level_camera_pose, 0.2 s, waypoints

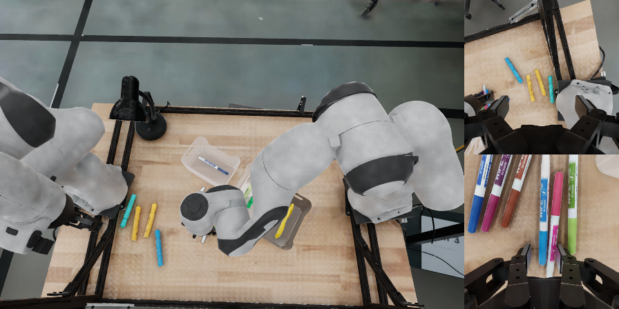R -77 1024 179, 0 100 0, 96 0 -27, 33. L -343 692 140, 0 100 -1, -95 0 31, 85. Camera 1043, 2 91 42, 100 -2 0
R481756295500600500596500473033 L414673285500600499405500531085

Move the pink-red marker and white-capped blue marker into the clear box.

R484756297500600500596500473000 L414673285500600500405500530085
